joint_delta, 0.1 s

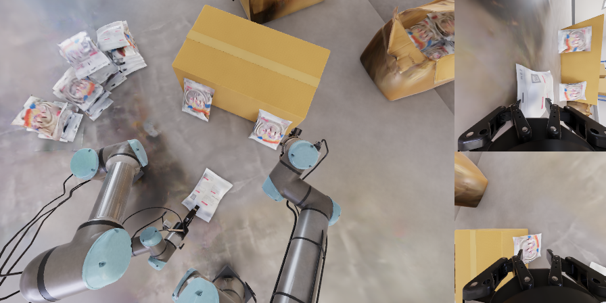R joints 100 -70 103 -143 -86 -100, 626 -114 342, 33 13 -93, -87 -34 -36, 60. L joints -29 -41 125 -131 -51 -55, 119 -23 37, 81 15 -57, 56 11 82, 59. Camera 307 -76 1165, 14 14 -98, 70 -71 0

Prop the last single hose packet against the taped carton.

R500500500500500500501 L493512480570523456501
